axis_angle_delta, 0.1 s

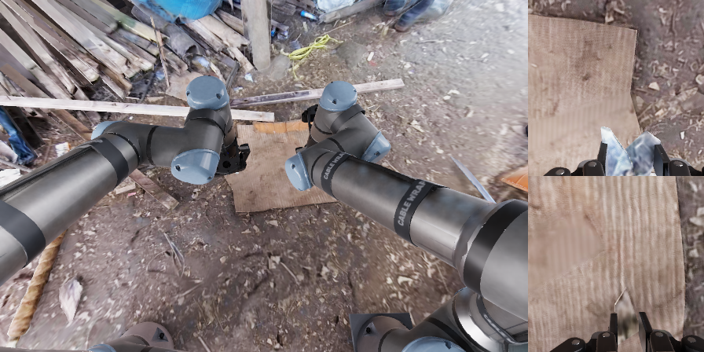R 529 -167 26, 0 0 -100, 10 -99 0, 22. L 477 103 91, 0 0 -100, -26 97 0, 41. Camera 148 7 748, 42 -1 -91, -2 -100 0

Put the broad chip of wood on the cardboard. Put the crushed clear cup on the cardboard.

right position: 0.0 0.0 0.0; gripper: 0.0
left position: 1.4 -3.6 -5.2; rotation: 0.00 -0.01 -1.00 2.1; gripper: 0.0
